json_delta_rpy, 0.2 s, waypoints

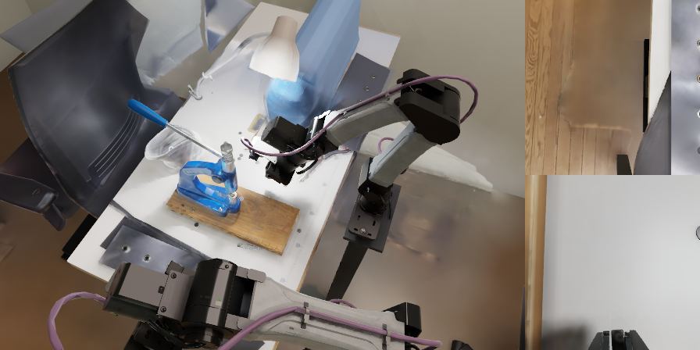R 277 -204 58, 48 0 -88, 1 -100 1, 6. L 270 278 323, 49 2 -87, 3 -100 0, 90. Camera 53 369 977, 22 -51 -83, -92 -39 0

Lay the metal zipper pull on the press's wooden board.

{"right": {"position": {"x": -24.1, "y": 67.7, "z": 15.1}, "rotation": {"roll": 0.2, "pitch": -3.7, "yaw": 26.5}, "grip": 0.00}, "left": {"position": {"x": -0.1, "y": 0.0, "z": 0.1}}}
